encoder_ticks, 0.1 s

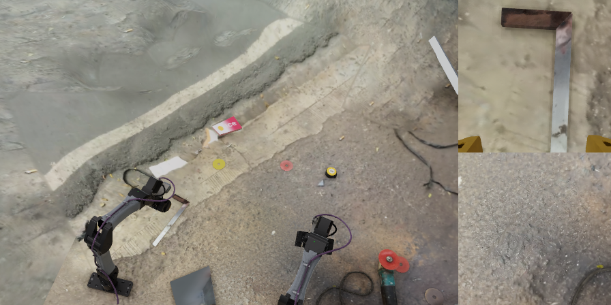R joints -13 78 98 -84 -5 -11, 277 -447 299, 45 -1 -89, -1 -100 1, 93. L joints -19 97 78 -44 1 -4, 389 265 138, 43 -17 -89, -27 -96 5, 52. Camera -558 -292 1995, 57 14 -81, 24 -97 0
1903,2934,3159,1098,1990,1921,93,1836,3146,2936,1549,2057,2003,52

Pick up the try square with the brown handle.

1903,2934,3159,1098,1990,1921,93,1811,3207,2927,1629,2051,1991,52
